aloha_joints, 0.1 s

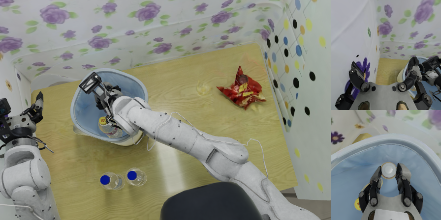R joints -24 -101 35 -58 -56 21 53, 593 169 241, 66 41 -64, 53 -85 1, 41. L joints 58 -61 -99 -119 63 10 -71, 549 375 460, 96 7 -28, 8 -100 1, 120. Camera 197 38 1279, 25 -7 -97, -26 -96 0
[1.006, -1.067, -1.736, -2.080, 1.092, 0.179, -1.234, 1.00, -0.427, -1.767, 0.608, -1.009, -0.985, 0.362, 0.933, 0.34]

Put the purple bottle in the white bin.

[1.006, -1.067, -1.736, -2.080, 1.092, 0.179, -1.234, 1.00, -0.427, -1.783, 0.606, -0.972, -0.984, 0.353, 0.920, 0.19]
